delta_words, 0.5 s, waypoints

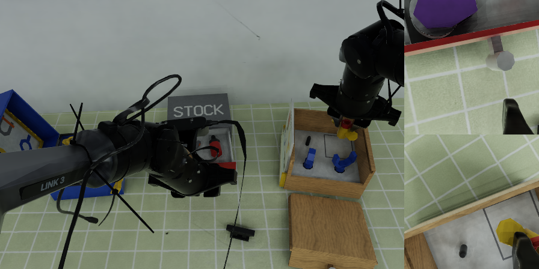R 256 469 446, 18 94 28, 85 0 -53, 19. L -11 509 331, 31 91 29, 95 -26 -18, 31. Camera 581, -3 74 67, 100 4 0

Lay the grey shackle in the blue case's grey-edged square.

R tipaway 0 close 4 L left 44 up 18 away 95 tipaway 12 cw 6 tipleft 9 open 6
